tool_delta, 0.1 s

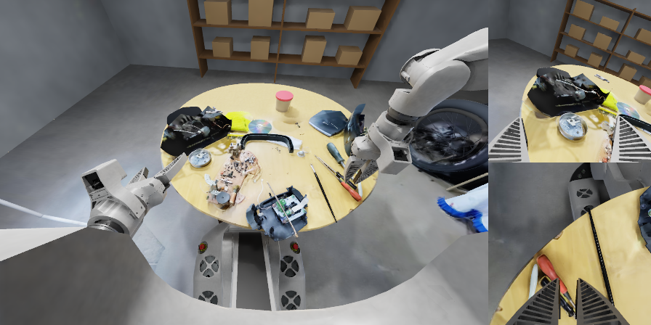R 352 488 337, 0 100 -1, -99 0 15, 22. L -230 397 328, 1 38 93, 94 -33 12, 119. Base. Head 0 50. Camera 572, 0 77 64, 100 0 0

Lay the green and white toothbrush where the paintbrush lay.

R469459501500498511502 L500500500 B500500500
